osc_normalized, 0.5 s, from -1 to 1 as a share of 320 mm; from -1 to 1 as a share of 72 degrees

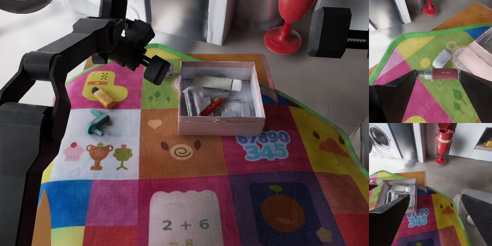R 351 -290 303, 78 -12 -61, -15 -99 0, 86. L 606 55 55, 50 -44 -75, -67 -74 -1, 65. Camera -18 -5 572, 63 -3 -78, -5 -100 0

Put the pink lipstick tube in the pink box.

[0.000, 0.000, 0.000, 0.000, 0.000, 0.000, -0.99, 0.000, -0.001, 0.095, -0.005, -0.020, 0.000, 0.45]
